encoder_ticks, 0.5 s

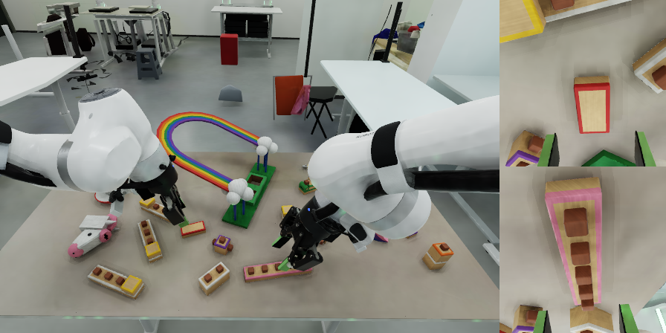R joints 18 -20 24 -159 67 142 72, 275 -80 63, -9 52 -85, -99 -16 1, 54. L joints -31 -14 0 -152 -18 150 -122, 387 154 73, 8 -25 -96, 95 32 0, 53. Camera -69 1 584, 79 -2 -61, -1 -100 2
2256,1825,2325,244,2810,3664,2865,54,1693,1893,2049,317,1844,3751,659,53

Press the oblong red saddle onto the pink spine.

2256,1825,2325,244,2810,3664,2865,54,1671,2000,2041,323,1779,3851,704,53
